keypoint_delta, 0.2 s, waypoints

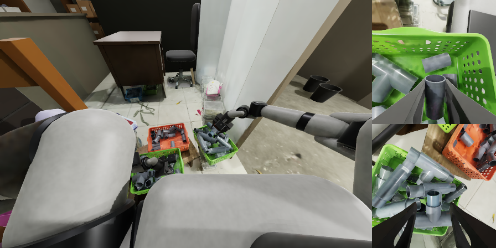R 188 490 421, -42 91 0, -68 -31 67, 51. L -83 632 224, 59 81 1, 16 -11 -98, 29. Base. Camera 700, 1 72 69, 100 -1 0

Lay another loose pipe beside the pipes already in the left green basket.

R500500500503502497497499503 L500500501495503528504497472 B500500500
